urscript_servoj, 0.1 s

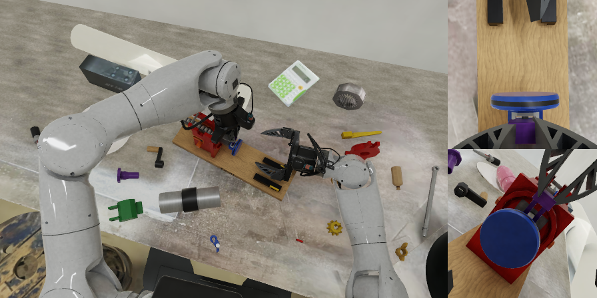R joints -54 -49 54 -76 25 -31 65, 482 -63 113, 10 98 -18, 80 2 60, 89. L joints -24 -71 27 -70 -45 24 -75, 480 31 155, -7 -21 -97, -96 28 0, 19. Camera 105 -29 965, 38 9 -92, 23 -97 0
servoj([-0.9470, -0.8520, 0.9447, -1.3180, 0.4427, -0.5363, 1.1260]) # right
rq_move(2) # right
servoj([-0.4148, -1.2378, 0.4626, -1.2169, -0.7907, 0.4117, -1.3021]) # left
rq_move(202) # left

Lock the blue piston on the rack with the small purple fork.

rq_move(0) # right
servoj([-0.4037, -1.2364, 0.4697, -1.2224, -0.7858, 0.4077, -1.2889]) # left
rq_move(255) # left
